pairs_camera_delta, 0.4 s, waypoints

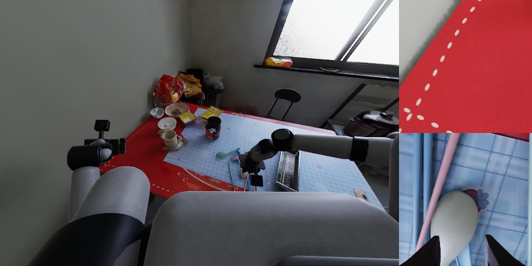R 233 189 591, 0 71 70, -99 -7 8, 26. L -406 54 551, -32 -5 95, 95 -1 32, 89. Base. Camera 627, 0 -71 -71

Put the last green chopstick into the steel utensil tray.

R: position x=-58 y=+9 z=+1 rotation rx=+0.5 ry=-4.7 rz=-3.6 grip=+1 | L: position x=+0 y=+0 z=+0 rotation rx=-0.5 ry=-0.1 rz=-0.3 | base forward=+0 left=+0 turn_left=+0.0
